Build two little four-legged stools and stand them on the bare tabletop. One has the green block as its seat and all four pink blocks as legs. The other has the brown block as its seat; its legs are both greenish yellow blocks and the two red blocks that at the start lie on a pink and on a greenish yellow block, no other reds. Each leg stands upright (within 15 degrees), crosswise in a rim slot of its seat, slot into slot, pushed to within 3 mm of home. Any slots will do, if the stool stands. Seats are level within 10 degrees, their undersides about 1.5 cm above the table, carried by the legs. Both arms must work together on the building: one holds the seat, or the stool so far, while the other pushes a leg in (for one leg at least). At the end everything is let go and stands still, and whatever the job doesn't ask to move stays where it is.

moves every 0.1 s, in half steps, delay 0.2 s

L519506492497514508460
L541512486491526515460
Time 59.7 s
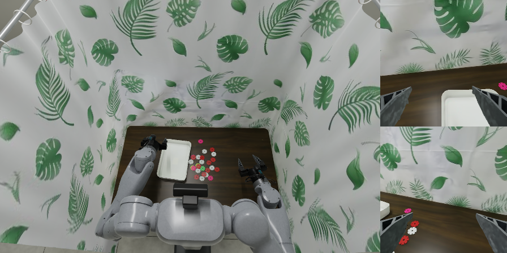C559 R571776369477524594597500523078e584742233 L451778402514558581599500483079e407762284

L545512486492530521475
L547510486492532521494e446450553
L545512484492532519500e447442559
L541510486494532521500
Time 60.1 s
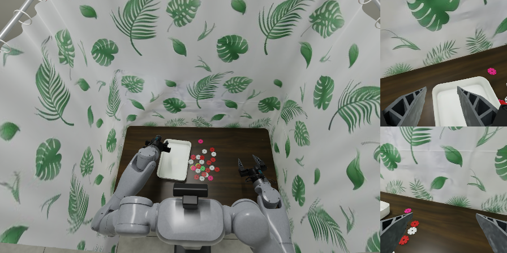C559 R571776369477524594597500523078e584742233 L460781399522564573593508465039e403758289

L545514484492532521500
L545512488492530521500
L545510488492530519500e475432578
L543508488492532521500
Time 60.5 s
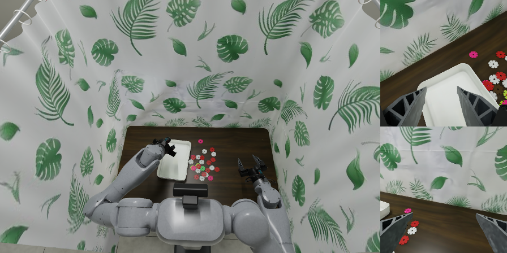C559 R571776369477524594597500523078e584742233 L469784395529572563581517444039e396749301

L541508490494532521500
L543510488494532519500
L543510486492532519500
L545510488492532521500e523426582
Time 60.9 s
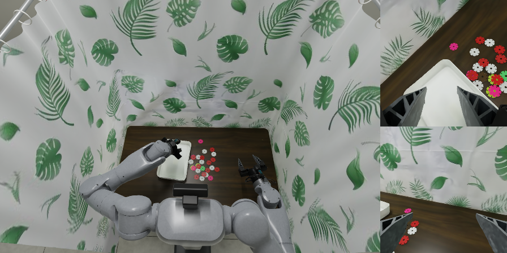C559 R571776369477524594597500523078e584742233 L479787391532580551563522425039e394736316

L547508490494532521500
L547508490494532519500
L547508490494532519500
L547508490494532521500e560438565
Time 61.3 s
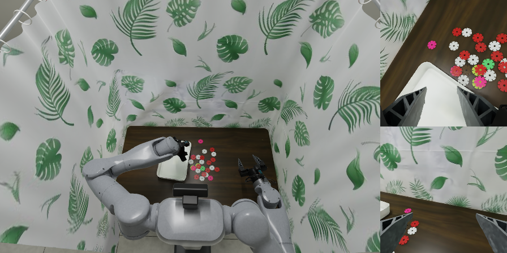C559 R571776369477524594597500523078e584742233 L489790387531588537541523412039e399723331

L547510490494532521500e568436562
L547510490494532519500
L545510492494532519500
L547510490494532521500
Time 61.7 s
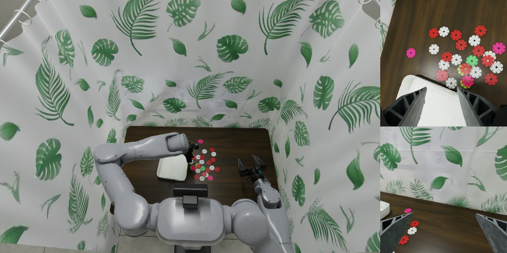C559 R571776369477524594597500523078e584742233 L498793383526594524516520403039e412712344

L547514490494532521500e600436538
L547516490494532519500e605436529
L540522493494532521500
L540526493494532521500
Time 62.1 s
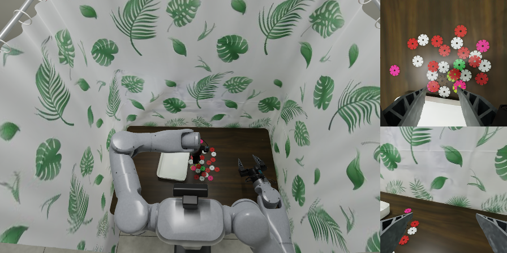C559 R571776369477524594597500523078e584742233 L508796380517598512491514401039e429702352

L536534493494532519500
L534536497494532519500
L518524500497520512500e566496496
L514522501500508504500
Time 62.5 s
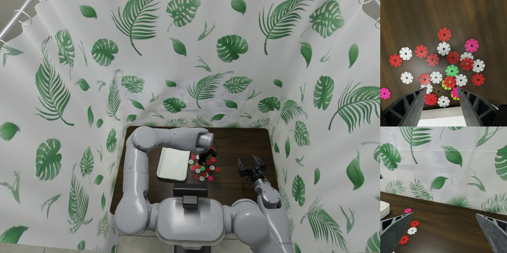C559 R571776369477524594597500523078e584742233 L516802378506600503467504406039e448698354

L510526501
L512530497500502502500
L510526495
L508520497500504502500
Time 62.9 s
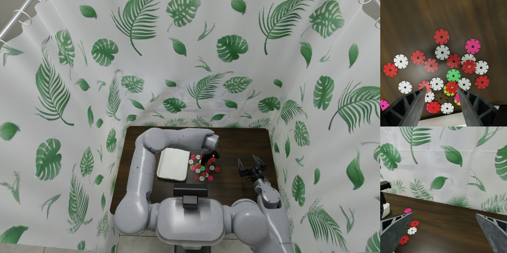C559 R571776369477524594597500523078e584742233 L519807378502600502461502408039e457699354

L506516499
L504514500
L504514500
L504514500
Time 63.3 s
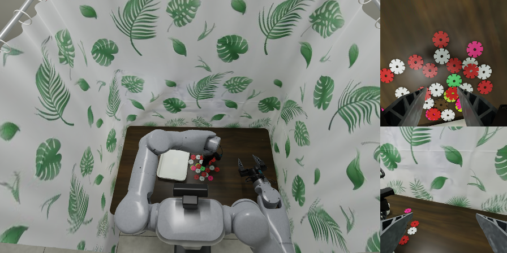C559 R571776369477524594597500523078e584742233 L520810377501600501460502408039e460702354

L506512499500504502500
L504508500
hold
hold
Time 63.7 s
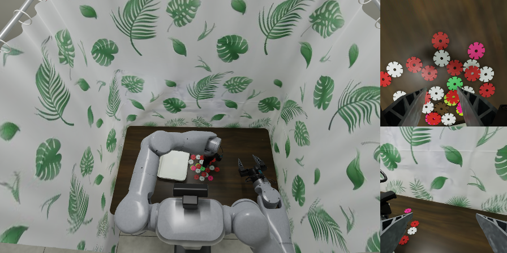C559 R571776369477524594597500523078e584742233 L521813377500600501459501409039e462704353

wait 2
L490504495500498500500
L481508490
L477510488
L483508489
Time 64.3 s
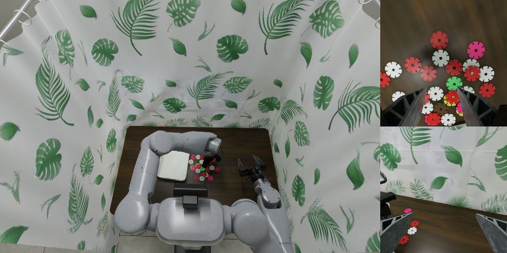C559 R571776369477524594597500523078e584742233 L520813377500600502459502409039e461704353

L485506491498496500500
L487504493
L487504493
L489504491
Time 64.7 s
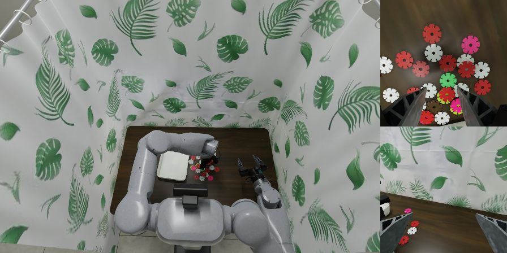C559 R571776369477524594597500523078e584742233 L517815375500600501460501409039e458704354

L487506491
L492504495
L496502496
hold
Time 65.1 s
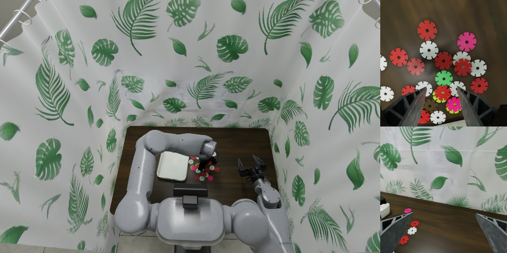C559 R571776369477524594597500523078e584742233 L515816374500600501460501408039e456704354

hold
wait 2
L500520498
L500536498
L500530498
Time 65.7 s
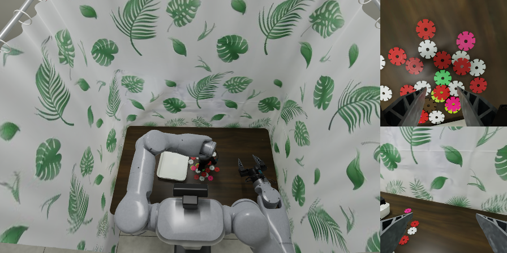C559 R571776369477524594597500523078e584742233 L514817373500600501461501408039e456705354

L500524500
L502524502
L500524500
L502520502
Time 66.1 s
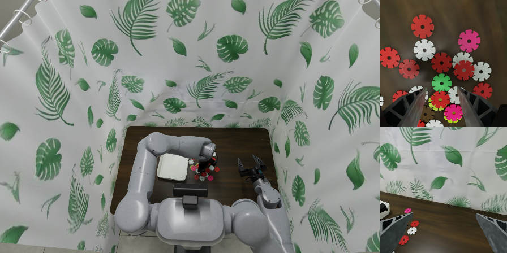C559 R571776369477524594597500523078e584742233 L514822373500600500461500408039e457709354

L500516502
L502508502
L500506502
L502508502
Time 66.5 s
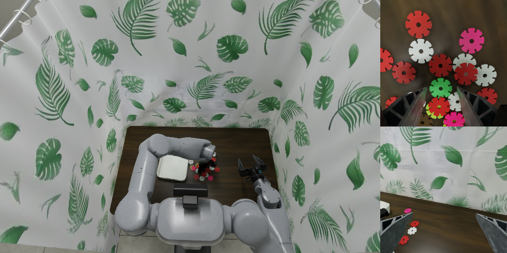C559 R571776369477524594597500523078e584742233 L514826373500600500461500408039e458712353

L500508502
L502506502
L500506504
L502506502
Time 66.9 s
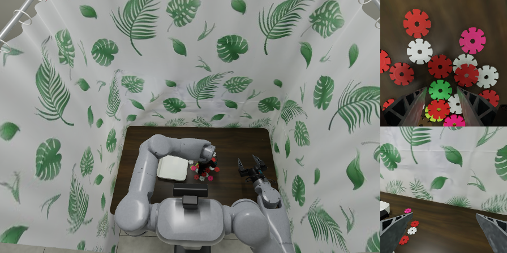C559 R571776369477524594597500523078e584742233 L514827373500600500461500408039e459713353

L500504502
L502504502
L500504504
hold
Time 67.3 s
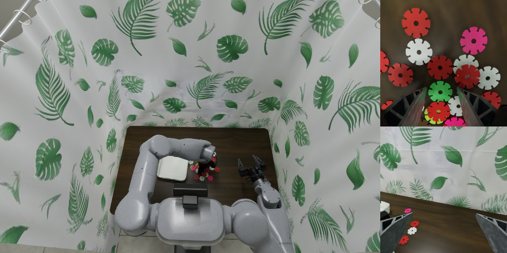C559 R571776369477524594597500523078e584742233 L514828373500600500461500408039e459713353

hold
hold
L500502502502500500486
L500502502502500500486
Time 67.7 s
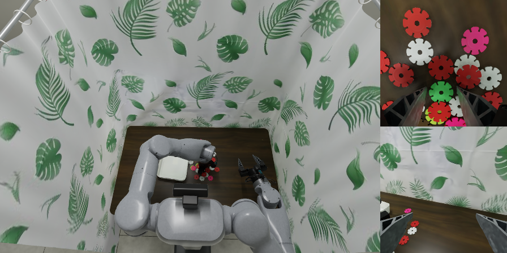C559 R571776369477524594597500523078e584742233 L514828373500600500461500408039e459714353

L500502498500502500492
L500502498500502500494
L500502500500500500494
L498502500500500500494
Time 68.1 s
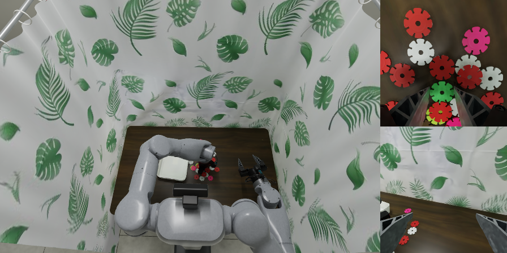C559 R571776369477524594597500523078e584742233 L515828373500600501461501408031e459714353

R500500500500500500461 L502500498500500500504
R500500500500500500461 L506498497
R500500500500500500476 L506494495
R500500500500500500495 L508492495
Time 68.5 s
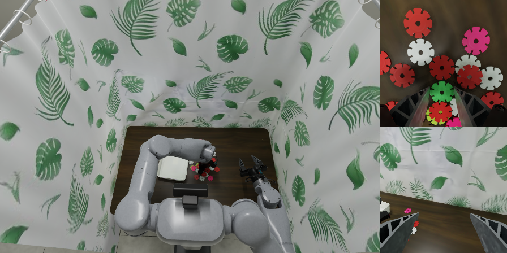C559 R571776369477524594597500523054e584742233 L515828373500600501461501408031e459713353

L506482499
L504474502
L498458498496490498500
L492446497492482497500
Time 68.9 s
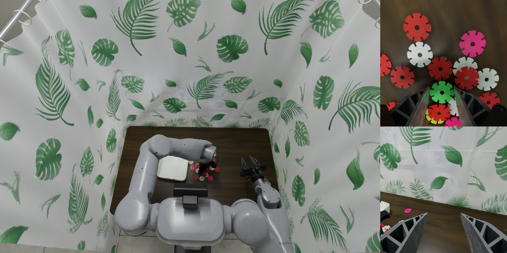C559 R571776369477524594597500523040e584742233 L515827372500600501460501408031e458712353

L490454497487474493500
L488470495485468491500
L485478491483466493500
L483482489483468493500
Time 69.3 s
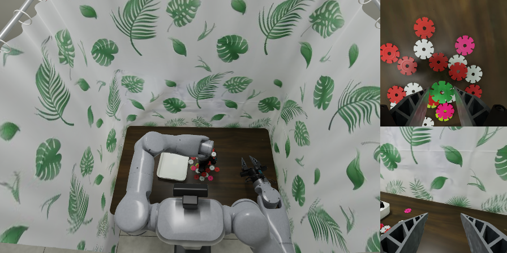C559 R571776369477524594597500523040e584742233 L513818371503600494474495404031e453708354

L483484489483468491500
L481486490483466491500
L481488490483466493500e460496497
L479488488481466494500e461492495
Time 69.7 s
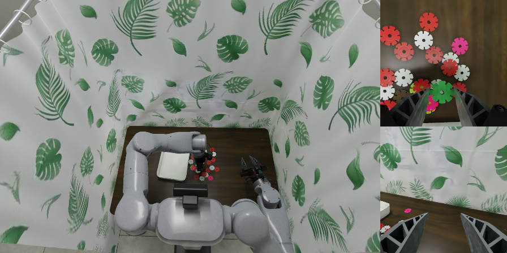C559 R571776369477524594597500523040e584742233 L510815369511598483497484401031e443710354

L475488492483468493500
L475488492483466493500
L479488488483466493500
L479488488483468493500e457494490
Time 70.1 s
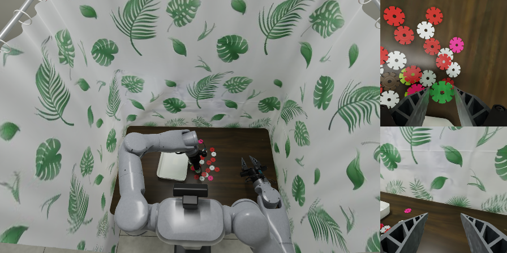C559 R571776369477524594597500523040e584742233 L505813366521594474519470406031e434710353

R482516496486498495500 L479488488483468491500e461488489
R465532491469496489500 L475490492485468493500
R453532490465492487500 L475490490483466493500
R451530490467492487500 L479488488481466494500
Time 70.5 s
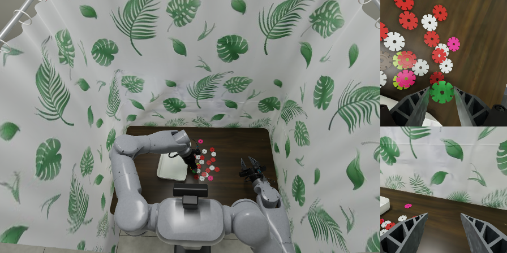C559 R570779369478532592597499523040e586741234 L501811363533589469538458418031e425710351

R451528494469492487500 L479488490483468493500e462488483
R451526494469492489500 L479488490483468493500e464484483
R451526496469492489500 L473490490484468495500
R451526496469492487500 L475488490483468493500
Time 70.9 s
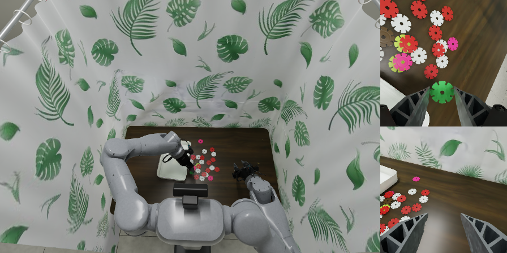C559 R561787366479558579596497528040e591741240 L497809360545583467554446435031e415711347

R452524498469492487500 L477490488483468493500
R452522502469494489500 L477490490483466493500
R454520504471494488500e557492620 L477490488483466493500e462492473
R458524502471492486500 L477490488483468493500e463490471
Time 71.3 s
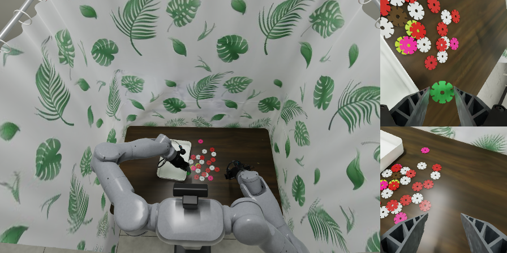C559 R552796363483579559595496532040e596746253 L493807358556577470564437457031e407710341

R468530499466490481500e560450655 L475488488483468493500
R470528503466490481500e529464654 L477488490483466493500
R475522510470492480500 L477490488481468494500
R467518515472492482500 L477490488481468494500
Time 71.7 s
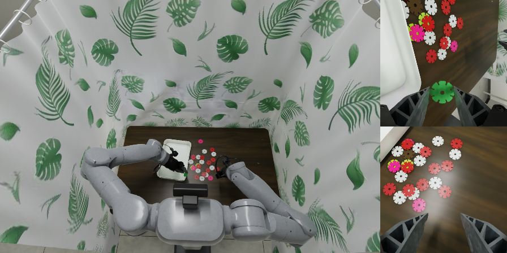C559 R541803359486592535593500537040e604744278 L488805356567571475568429481031e399710335

R457522510471492486500e464498620 L477490488483466493500
R457522512471494486500 L477490488483468493500
R459520512481496492500 L481492490486474495500
R459518510494496497500 L487494493490482497500
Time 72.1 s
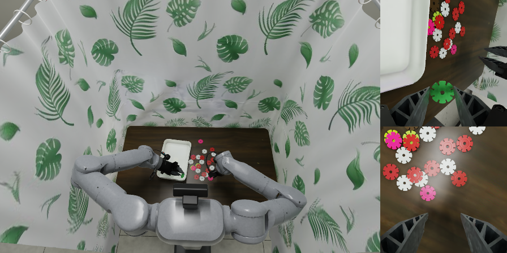C559 R535810357497599510591499542040e600742302 L484803353575564484566425507031e392710327

R468520497494498499500e481490540 L492494495492486497500
R473518494494498499500e489480541 L494494497494488497500
R486510505 L494496497496492498500
R486506503498500498500 L496496498496494498500
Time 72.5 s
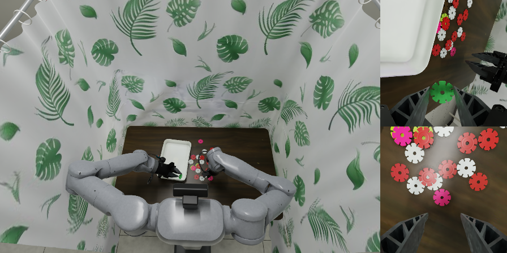C559 R528815357499600501590500543040e594743313 L481802352578561489562424520031e388710322

R490506501e496482524 L498496500498494498500
R494502503e502472524 L494496499496490498500
R505498508 L492494495492486497500
R505498506 L490494495492484497500
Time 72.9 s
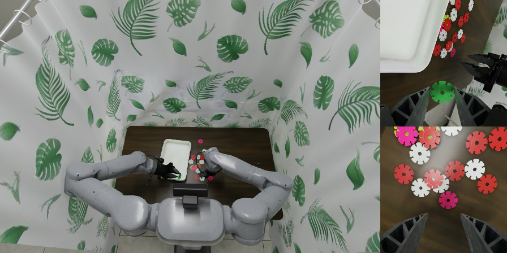C559 R525816356500600499590500543040e593741317 L480802352579560492560424525031e386709319

L490494495492484497500
Re506470520 L494496497494490497500
Re506470520
R509496509
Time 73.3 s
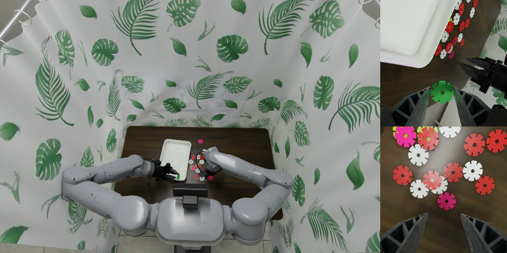C559 R525816357500600500590500543040e593739319 L478801351581558496556425535031e384709316

hold
R500502496
R498502498
hold
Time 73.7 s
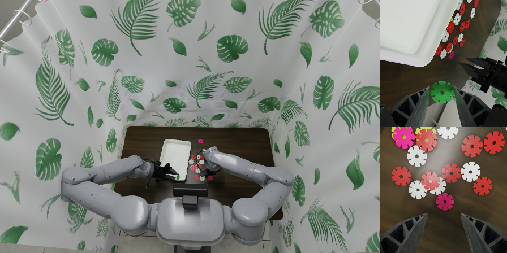C559 R526816358501600500590499544040e593736320 L478801350581558497555425536031e384709315

hold
hold
hold
hold
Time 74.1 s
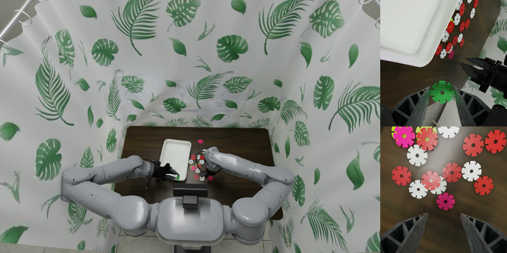C559 R526816357501600500590499543040e593736321 L478801350582558497555425536031e384709315

R502520498
R504536498
R503532492
R501528492e497490512
R500526496e497486514
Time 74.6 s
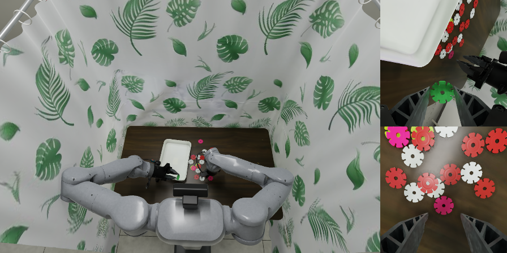C559 R526820358501600501590499543040e593736320 L478801351582558497555425536031e384709315

R504520504
R502516502
R500516496
R499514494e497490510
